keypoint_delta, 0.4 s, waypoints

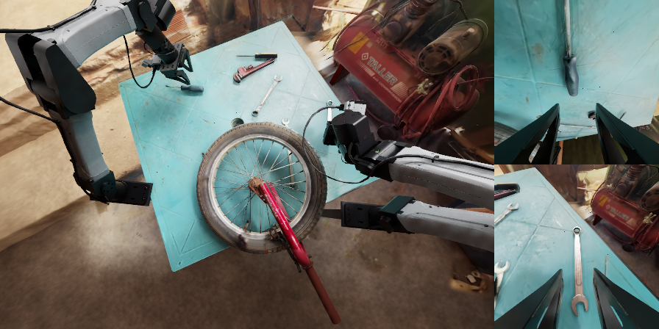R 267 570 272, 8 65 75, 99 -1 -10, 42. L -241 556 469, 28 96 -2, 14 -2 99, 51. Camera 632, -4 97 24, 100 5 0

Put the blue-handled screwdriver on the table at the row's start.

R500500500504500500496500500 L499510501489506498496499488
